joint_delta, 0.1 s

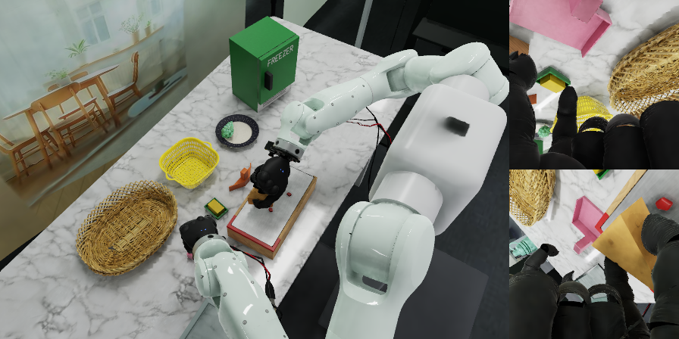R joints -51 -52 19 -106 -102 -37 -11, 333 62 126, 19 15 -97, 11 -98 -14, 32, tips 1 -121 200, 0 -163 191, -10 -130 105, 7 -131 92, 23 -123 99. L joints 114 -31 -88 -118 53 -12 -18, 364 238 121, -6 -24 -97, 97 -24 0, 38, tips -30 119 208, -34 172 192, -21 130 100, -12 126 86, 11 123 92. Camera 24 545 1079, 32 -48 -82, -83 -55 0

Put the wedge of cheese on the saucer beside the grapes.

R475544529477529527540479t500500500i500499500 L500500500500500500500499
